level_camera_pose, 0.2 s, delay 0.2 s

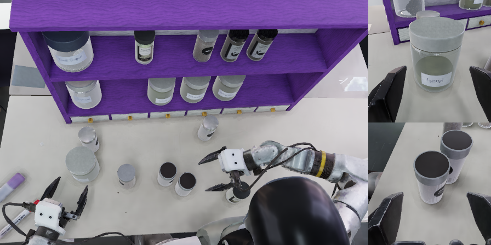R 160 767 194, -79 58 -19, -24 0 97, 64. L -165 784 164, 27 18 95, 96 -1 -27, 64. Camera 859, 12 91 40, 99 -13 0
R540692298421558481476500597064 L459696291527518595596499473064

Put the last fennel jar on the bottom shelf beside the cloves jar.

R540692298421558481477500597065 L461698298528518594596500472081
